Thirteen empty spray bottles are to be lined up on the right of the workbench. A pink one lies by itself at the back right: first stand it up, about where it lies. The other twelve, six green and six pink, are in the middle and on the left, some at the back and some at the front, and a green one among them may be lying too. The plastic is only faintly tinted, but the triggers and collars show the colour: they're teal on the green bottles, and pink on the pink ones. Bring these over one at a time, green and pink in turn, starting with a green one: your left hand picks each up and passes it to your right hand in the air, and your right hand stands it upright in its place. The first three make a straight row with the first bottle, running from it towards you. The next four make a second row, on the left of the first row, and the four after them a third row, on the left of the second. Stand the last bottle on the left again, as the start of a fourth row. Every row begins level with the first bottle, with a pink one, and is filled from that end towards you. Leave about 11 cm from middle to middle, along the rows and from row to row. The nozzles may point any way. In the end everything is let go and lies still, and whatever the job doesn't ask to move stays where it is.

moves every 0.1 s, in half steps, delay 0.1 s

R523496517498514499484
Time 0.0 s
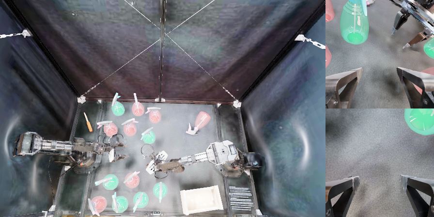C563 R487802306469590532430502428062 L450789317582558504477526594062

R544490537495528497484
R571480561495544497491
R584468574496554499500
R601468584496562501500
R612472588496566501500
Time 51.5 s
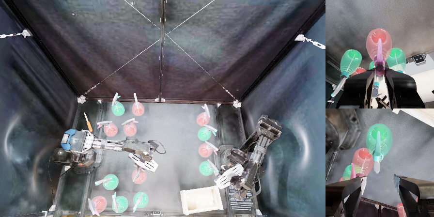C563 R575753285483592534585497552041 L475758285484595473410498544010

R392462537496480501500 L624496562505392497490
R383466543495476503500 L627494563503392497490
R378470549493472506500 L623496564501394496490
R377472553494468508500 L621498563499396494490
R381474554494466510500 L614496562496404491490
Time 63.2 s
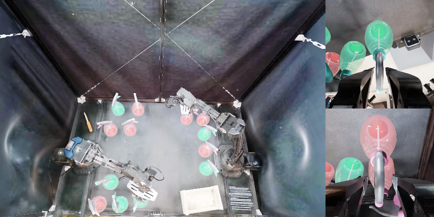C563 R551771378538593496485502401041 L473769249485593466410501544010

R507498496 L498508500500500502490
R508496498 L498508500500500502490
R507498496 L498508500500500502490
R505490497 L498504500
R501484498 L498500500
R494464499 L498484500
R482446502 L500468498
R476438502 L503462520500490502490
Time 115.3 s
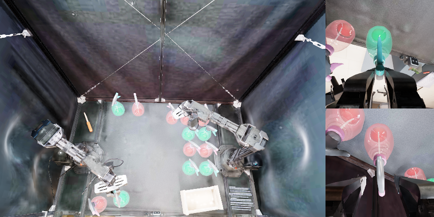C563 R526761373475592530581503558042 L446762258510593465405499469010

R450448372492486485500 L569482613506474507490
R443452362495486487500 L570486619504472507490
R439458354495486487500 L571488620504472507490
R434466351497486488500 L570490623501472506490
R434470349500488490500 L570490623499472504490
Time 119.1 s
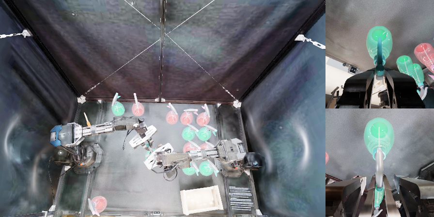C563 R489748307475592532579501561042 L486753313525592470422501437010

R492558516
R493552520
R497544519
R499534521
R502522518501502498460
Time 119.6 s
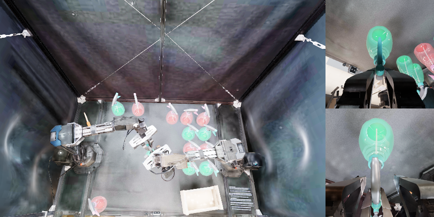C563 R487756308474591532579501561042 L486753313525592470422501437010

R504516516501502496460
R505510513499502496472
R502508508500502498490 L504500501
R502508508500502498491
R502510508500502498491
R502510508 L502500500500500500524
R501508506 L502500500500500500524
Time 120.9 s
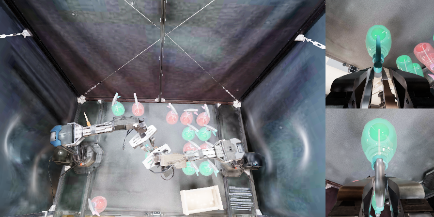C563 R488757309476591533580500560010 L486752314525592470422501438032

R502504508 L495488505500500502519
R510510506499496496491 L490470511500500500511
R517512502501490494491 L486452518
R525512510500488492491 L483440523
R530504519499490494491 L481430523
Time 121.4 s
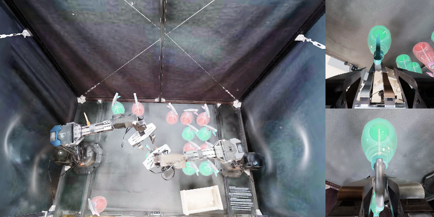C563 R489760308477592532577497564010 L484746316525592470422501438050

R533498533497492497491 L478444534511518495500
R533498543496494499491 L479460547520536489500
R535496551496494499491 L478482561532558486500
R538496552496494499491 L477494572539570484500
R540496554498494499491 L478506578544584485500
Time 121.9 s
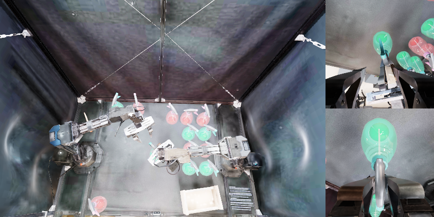C563 R495761315477593528572497569010 L480738326524595478407516468050

R538498554498494500491 L477510582547592488500
R539500556498494500491 L478518588548600492500
R541502556498494500491 L479524590549604498500
R541500558498496500491 L480528594548608503500
R541500558499496502491 L480532594548610509500
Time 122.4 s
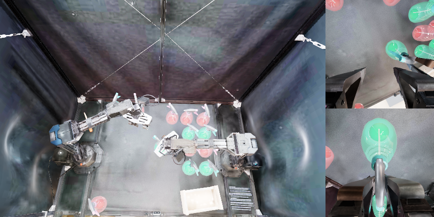C563 R501760325475593526568498573010 L475741343520598496417519553050

R543502557499496502491 L480532594545612514500
R543504557499496502491 L478536594542614520500
R544506555499496502491 L476538595540616527500
R544508553 L475540593537616532500
R542508552501498504491 L475540589532614537500
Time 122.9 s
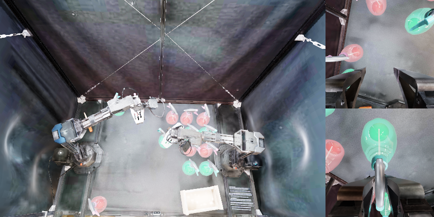C563 R509760337472593524565500576010 L470746362512598516495485599050

R542512552500498502491 L475540589529612542500
R541512550500498502491 L476540584524608546500
R543514549500498502491 L475538582522604546500
R540518546 L476536576518596547500
R539522542 L477532572513590546500
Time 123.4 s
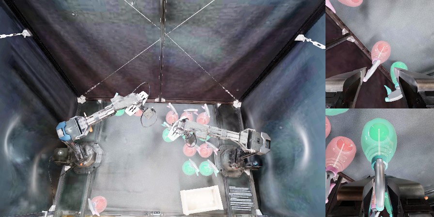C563 R515761346470592525563500578010 L466751379501595530571478567050

R535526535 L479532559511576543500
R532526529 L479528550507564537500
R523520517 L487522530504536524500
R515514509 L491516515501514512500
R512510505 L495514503499504506500
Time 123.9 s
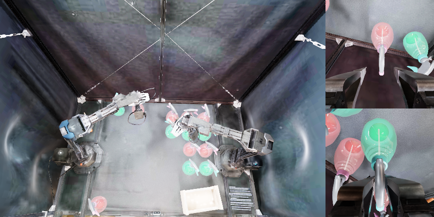C563 R520765352469592525563500577010 L462754390494592539597496524050

R509508504 L496514499
R509508504 L496512499
R509508504 L496512499
R509508504 L494512499
R509508504 L496512499
R509508504 L496512499
R511508503 L496512499
R509508504 L496512499
R509508504 L496512499
R509508504 L498510499
R509508504 L498506500
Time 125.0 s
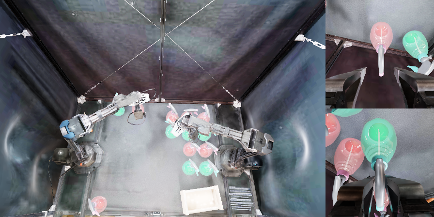C563 R520765352469592525563500577010 L462756390493592539597498523050

R509508504
R509508502
R506504501
R502502501
hold
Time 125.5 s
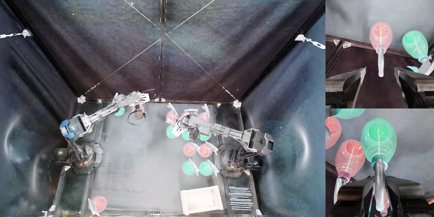C563 R521766352470592525563500577010 L462756390493592539597499522050

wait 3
R502510501 L499514504
R502518501 L497528511
R502526500 L494544518
R501530498498498500491 L494552524
R502526500 L496552524
R502520500 L495548522
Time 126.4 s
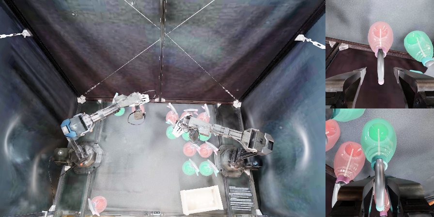C563 R521769352469592524563501578010 L461764393492592539598499522050

R500514500 L497534513
R500510500 L498522509
R500508500500500500533 L499510504500498500460
R500508500500500498533 L499504502500498500460
R500506500500500498525 L500502500500498498461
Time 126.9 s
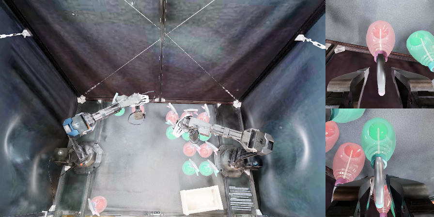C563 R522770352468592524563501578026 L461770396492592538598499521028

R500504500500502498506 L500500500501498498481
R500504500 L499498502501498498490
R498504500 L498498500501498498490
R498504500 L498498499500498498490
R501498498 L498496499
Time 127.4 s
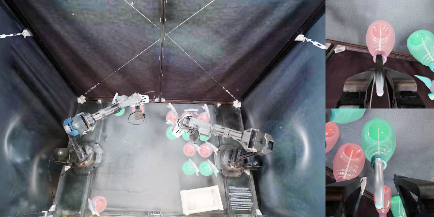C563 R522770352468592524563501578041 L461770396492592539598499521010

R505490495 L498490500
R510470491 L498474500
R514450488 L498458500
R513432485 L508450475498510500490
R512424483 L516450449498520500490
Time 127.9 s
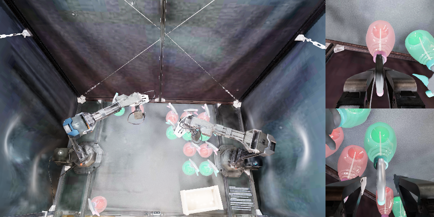C563 R525766351470593524564501577041 L460768395491592538598501521010

R498430466499494502500 L526450415496534501490
R483440449498488499500 L532454389494546501490
R462450431497484497500 L531464369491554504490
R451456419495480495500 L529468361491560504490
R441466412496478493500 L528472353492566502490
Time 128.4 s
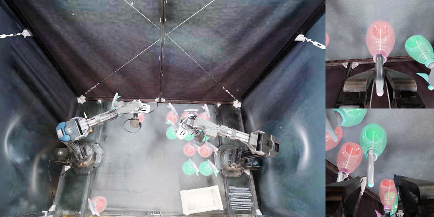C563 R523753340470593520558501582041 L465762373499594534599507486010

R438472406496478493500 L528478347492570500490
R433474403497478495500 L525480341492574500490
R432474399499478494500 L524482340491576498490
R429476398500478498500 L520484340493580498490
R431478396501476498500 L518486339493582496490
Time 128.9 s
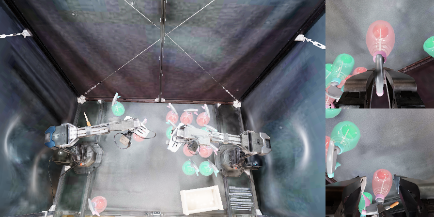C563 R511748323472595514545500589041 L470759344512596526578507438010

R431478396502478501500 L514486340494582493490
R433480395503480503500 L512488340494582491490
R433482397503482505500 L509488345495580489490
R436482398502482508500 L506490350495578489490
R441486403502484508500 L504490359495570487490
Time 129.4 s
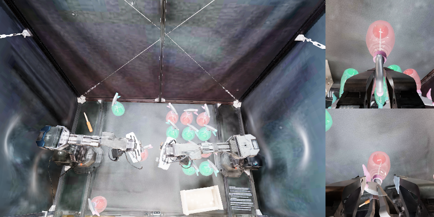C563 R496745301469595511530499595041 L474757311528595510526503404010

R444486409502486510500 L502488368495564487490
R451490419502488510500 L503484388496554484490
R458492428500488510500 L503482404496544484490
R472492455499494506500 L500486442498526490490
R486492477 L499492471497510495490
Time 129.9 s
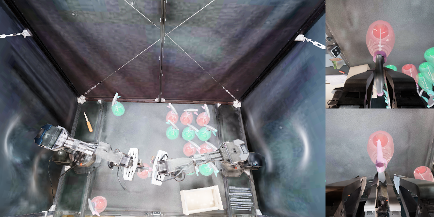C563 R486744285464593509521499598041 L476756287538592495484501401010

R493490489 L498494490
R496492493 L499494494
R498492490 L499494494
R498492492 L499494494
R498492492 L497494495
R498492492 L497494495
R498492492 L497496495
R498492492 L499496494
R498492492 L499494494
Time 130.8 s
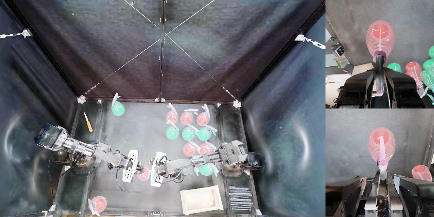C563 R485744284463593508521499598041 L476755285539592493481500402010

R500496492 L499494494
R499500496 L499494494
L499494494
L499494494
L499494496
L499498496
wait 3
R496512499
R490524500502500501500
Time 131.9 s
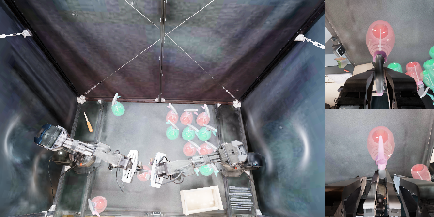C563 R484743283462592508521500598041 L476755285539592492481500402010

R486540503
R487554505
R487556505
R487552507
R492542510
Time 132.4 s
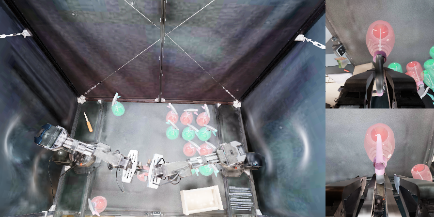C563 R481751283460591509520499598041 L476755285539592492481500402010

R497534511
R500522510501502496460
R503516512501502496460
R503512512501502496472
R502510510501502498490
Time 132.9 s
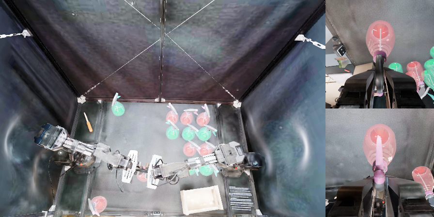C563 R480754283461592509520499598011 L475755284539592492481500402010

R502510510501502498490
R502510510501502498490
R502510510 L500498502500500500524
R502510510 L500500500500500500524
R503510512 L500500502500500500519
R502508510
R502506508
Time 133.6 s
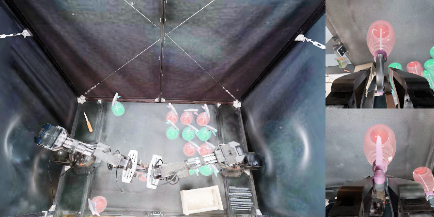C563 R480754283461592509520498598010 L475755284539592492481500402032

R503506505
R503506505
R503506505 L496492501500500502519
R503504505 L494484501500500500519
R518508508501502494490 L486464503500500500511
R534510506500500492490 L482450502
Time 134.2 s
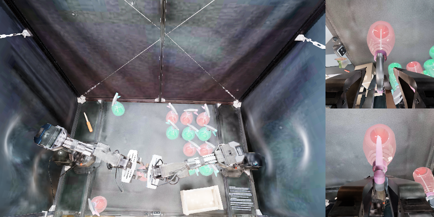C563 R480755283462592510520498598010 L474753285539592492481500402050

R543506514500504492491 L476436504
R546494520499508496490 L474432504
R548490527498512499491 L470446530499492504500
R547490534498514499491 L466464554500484508500
R547494542498518500491 L462484588499472513500
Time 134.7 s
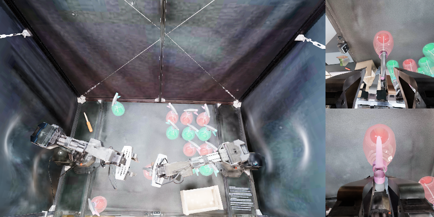C563 R489758287468594511525497597010 L468741290537593494485499401050

R546494544500520502490 L458494607499466515500
R546494546500520502491 L454508623498458517500
R547496548499520502491 L450522632498454519500
R548498552499522504491 L446530639500448518500
R548500552501522504491 L442534640500446516500
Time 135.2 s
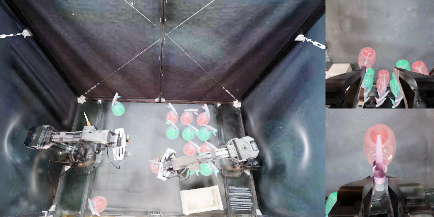C563 R499758296469594516540498591010 L458741317529596504517499401050

R550500552501522504491 L440536641501444512500
R549502550501520504491 L438536643500442510500
R549504550500520502491 L437538643502440508500
R547504550500520502491 L435538644503440505500
R547508550501522504491 L434538642504442501500
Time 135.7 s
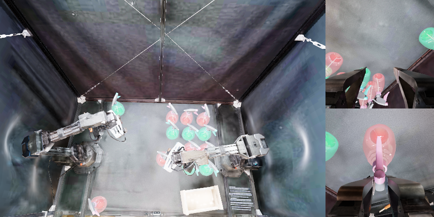C563 R508758305469593520553499585010 L446746345521597515553501415050

R547508548501522504491 L433538638504444499500
R546512544501520504491 L434538634505448497500
R546514544500518502491 L433538628507450496500
R543518541500518502491 L437536619509456494500
R541520539500518500491 L441536611506460492500
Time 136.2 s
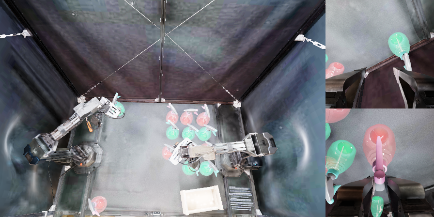C563 R517760314470592525565500576010 L432751374517594529582502443050

R535524533500516498491 L447532593506466492500
R531524527501512498491 L454530579504472493500
R521518518501508498491 L474524546501484498500
R513510509 L490520519498492500500
R505506505 L500516502
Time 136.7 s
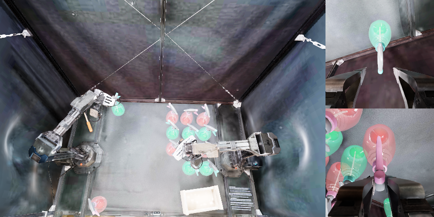C563 R523763320472592528572500569010 L422754392516591538593500462050

R505506503 L500516500
R505506503 L500514498
R505506503 L502516500
R503506503 L502514500
R503506503 L500514498
R503506503 L502514500
R503506503 L500514498
R503506503 L500514498
R505506503 L502514500
R502504501 L500514498
L500514498
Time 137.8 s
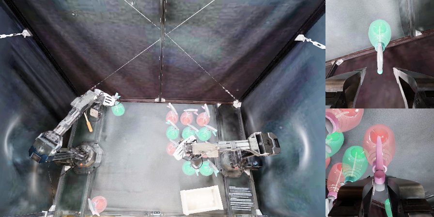C563 R524763320473592529573500569010 L422754392516591538593500463050

L502514500
L502514500
L500514498
L500514498
L500514498
L500514498
L500514498
L500512500
L502506500
L502504500
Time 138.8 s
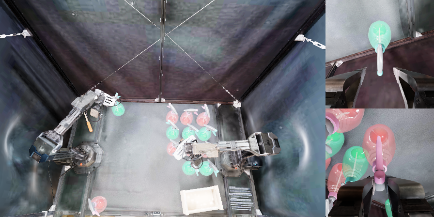C563 R524764320473592529573500569010 L422756392515592537593500463050

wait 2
R498508500 L503516505
R498516500499500502491 L507530511
R498522499 L508546517
R498524500 L509554520
R499520502 L507554521
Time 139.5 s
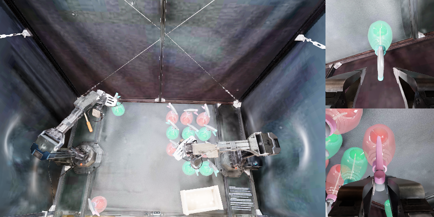C563 R524766320472592528572501569010 L423761394515592537593500463050

R499516502 L507548519
R499510502 L503536514
R499506502 L501526512
R500504502500500500533 L498514507500498500460
R500504500500500500533 L495506503500498500460
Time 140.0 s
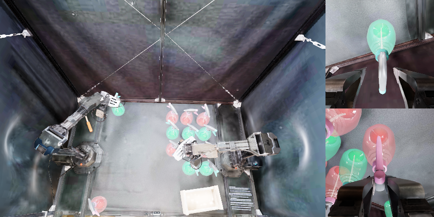C563 R524768320472592528572501569017 L425770397515592537593500462038

R500504502500500500525 L496502501500500500462
R500502502500500500506 L496500501500500500481
L496500501500500500490
L496500501500498500490
L494500501500498500490
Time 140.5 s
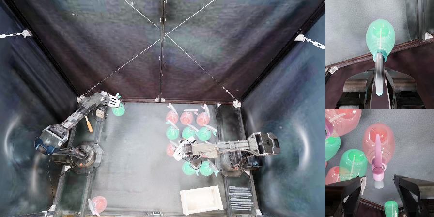C563 R524768320472592528572502569041 L425770397515592537593500463010

R502494500 L496496501
R503486497 L496492501
R510468491 L497476503
R513448485 L497460503
R513428478 L513454478500508500490
R511422470 L532452453499516502490
R497428464499492502500 L553456421497530503490
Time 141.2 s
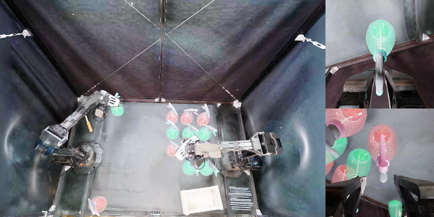C563 R528760318473592529574500568041 L426766393514593533592501460010

R484436459498488500500 L568462401497538505490
R466448455498482499500 L573466385497544505490
R453458452497478497500 L574472375495548505490
R443466446497476497500 L573480362495552505490
R437470445497474497500 L574484356495554503490
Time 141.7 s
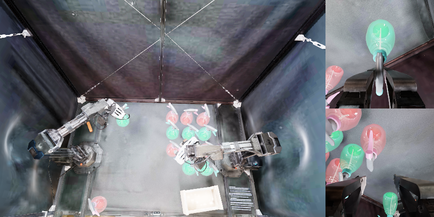C563 R522750311473593525565499576041 L442761369519595524575502433010

R434474442500472498500 L572484348494558501490
R432474441500472498500 L568486343494560501490
R427474440498472500500 L566486342498560499490
R427476440498472500500 L564484342499562496490
R429478439499472502500 L562480343499560494490
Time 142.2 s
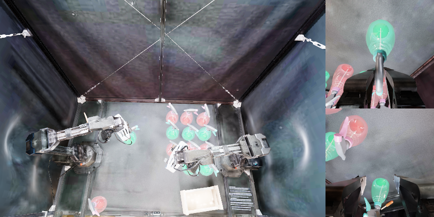C563 R507747300471594519549498587041 L457760335525596511538500408010

R429478439499470504500 L561480345498558492490
R434478440499472504500 L557484348500554490490
R434478442499472506500 L554484351501552487490
R439480443498474507500 L550484360501548487490
R441480446498476509500 L546482369501542485490
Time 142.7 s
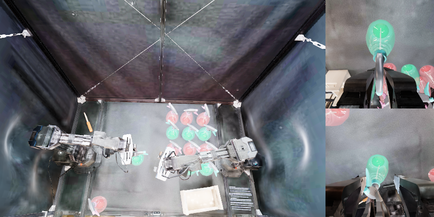C563 R494745291468594514533498594041 L468758305531595500502499400010

R449482453498478509500 L541482389501534485490
R456486457498480509500 L536480405498528484490
R473484467498488507500 L525482442499516488490
R488484478499494504500 L515484476500508492490
R496482484499496504500 L507488494
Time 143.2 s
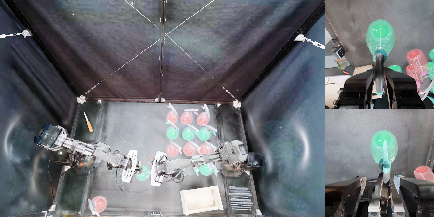C563 R485745285464593509522499597041 L475756285538592493481500402010

R499482488499496504500 L506488499
R499482488499496504500 L506488499
R499482488499496504500 L506488499
R499482488499496504500 L506488499
R499482488499496504500 L506488499
R499482488 L506488499
R499484488 L506488499
R499482488 L504490499
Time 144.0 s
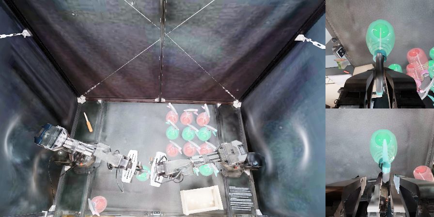C563 R485745284464593509522499598041 L475755285539592493481500402010

R500488490 L502494500
R500488492
R500488492
R500490492
R500490492
R500490492
R500490492
R500490492
R500490492
R500490492
R500490492
R502490491
R501492494
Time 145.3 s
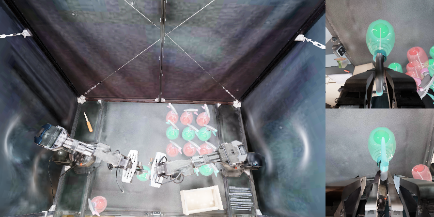C563 R485744284463592509521499598041 L475755285539592492481500402010

R501494498
R500496500
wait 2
R496510501
R492524502502500501500
R487542505
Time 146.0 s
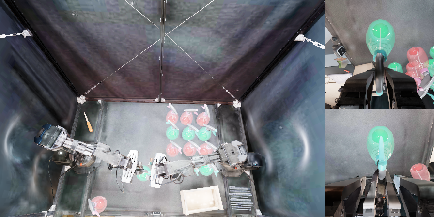C563 R484744283461592508520500598041 L475755285539592492481500402010

R485554508503502497500
R483558508
R486558512
R491544513
R493536514
